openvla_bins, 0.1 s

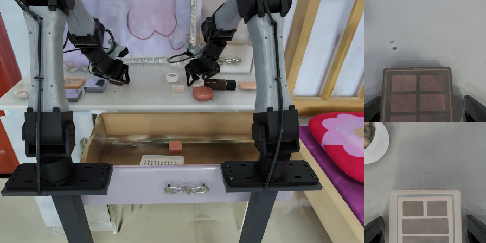R 54 -155 969, -33 54 78, 77 -32 55, 75. L -238 -159 961, 26 37 89, 90 24 -37, 71. Camera 413, 3 -84 -55

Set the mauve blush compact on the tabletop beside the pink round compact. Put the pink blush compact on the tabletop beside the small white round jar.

129 114 116 128 129 129 194 131 118 117 129 127 127 187
